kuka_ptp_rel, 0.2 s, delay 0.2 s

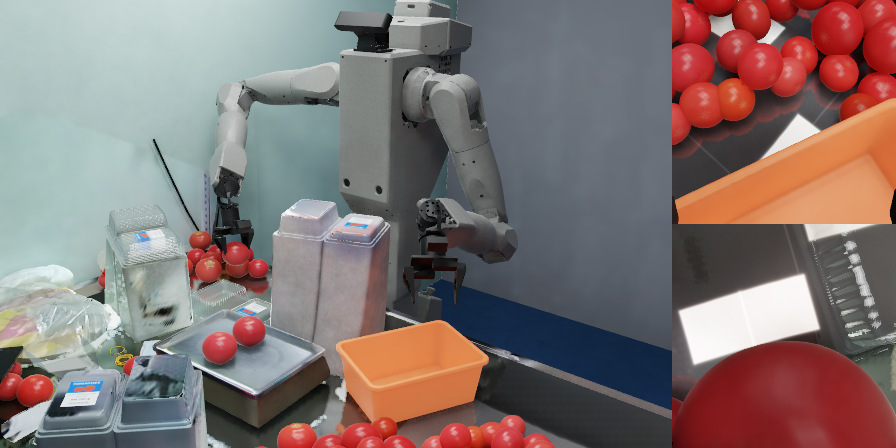R joints -25 -81 63 119 -26 -35 31, 371 -311 117, 12 29 -95, 95 -31 3, 71. L joints -9 19 15 -122 60 54 -59, 501 478 262, 62 46 -64, 60 -80 0, 89. Torso joints -179. Base. Head 0 54. Camera 1647 1144 913, -72 -60 -34, -64 77 0

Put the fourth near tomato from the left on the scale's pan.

R: PTP_REL {A1 -1.32, A2 3.64, A3 -0.02, A4 0.25, A5 0.89, A6 -3.24, A7 0.43}
R: GRIP(59.8)
